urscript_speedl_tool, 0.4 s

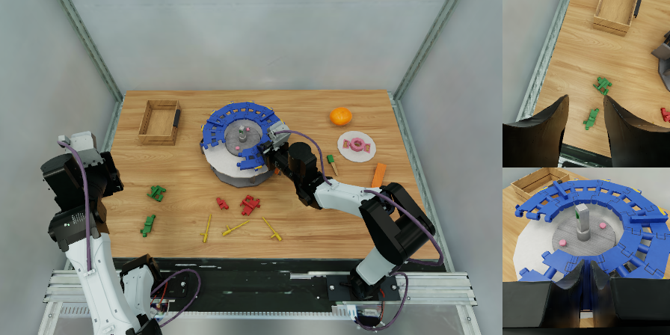R 16 780 525, -62 15 77, 78 0 62, 7. L -382 669 372, -22 49 84, 97 1 25, 43. Camera 941, -2 86 50, 100 2 0

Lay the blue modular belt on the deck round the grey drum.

speedl(in_tool([-0.022, 0.004, 0.004, -0.02, -0.02, 0.02]), a=5) # right
rq_move(255) # right
speedl(in_tool([0.000, 0.000, 0.000, 0.00, 0.00, 0.00]), a=5) # left
rq_move(127) # left
